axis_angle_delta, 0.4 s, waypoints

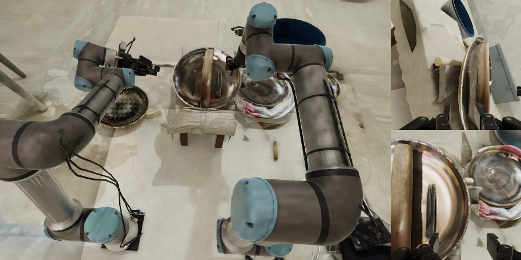R 573 -166 433, 33 -1 -94, -1 -100 0, 70. L 627 204 373, 18 -88 -44, -27 -48 84, 36. Camera -99 -19 1018, 55 3 -84, 7 -100 1

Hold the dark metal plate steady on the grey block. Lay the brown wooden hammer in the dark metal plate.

right position: 0.0 0.0 0.0; gripper: 7.0
left position: -0.2 0.7 0.4; rotation: -0.15 -0.97 -0.20 0.3
